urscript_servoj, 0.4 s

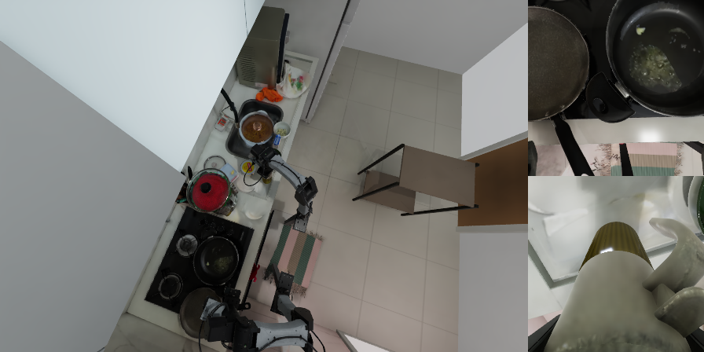R joints -27 103 97 -84 0 -8, 294 -383 173, 0 0 -100, -32 -95 0, 61. L joints 12 78 99 -83 6 11, 282 270 315, 47 -1 -88, -2 -100 1, 98. Camera 203 -42 1222, 9 -28 -95, -95 -31 0
servoj([-0.4727, 1.8024, 1.6888, -1.4594, 0.0024, -0.1466]) # right
rq_move(97) # right
servoj([0.2111, 1.3559, 1.7212, -1.4500, 0.1116, 0.1926]) # left
rq_move(0) # left

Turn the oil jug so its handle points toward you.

servoj([-0.3941, 1.7521, 1.6483, -1.4678, -0.0075, 0.6302]) # right
rq_move(137) # right
